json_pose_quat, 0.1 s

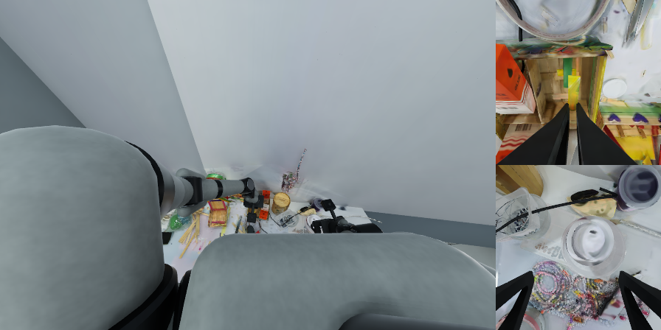R 304 -278 145, 44 8 -89, 17 -98 0, 89. L 444 29 62, 17 1 -98, 13 99 4, 7. Base. Camera 65 59 788, 69 0 -72, 0 -100 0
{"right": {"position": [0.304, -0.278, 0.145], "rotation": [0.020, -0.969, -0.085, -0.230], "gripper": 0.089}, "left": {"position": [0.444, 0.029, 0.062], "rotation": [0.087, 0.067, 0.994, 0.012], "gripper": 0.007}, "base": [0.000, 0.000, 0.000]}

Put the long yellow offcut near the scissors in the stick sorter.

{"left": {"position": [0.442, 0.030, 0.045], "rotation": [0.084, 0.065, 0.994, 0.012], "gripper": 0.004}}
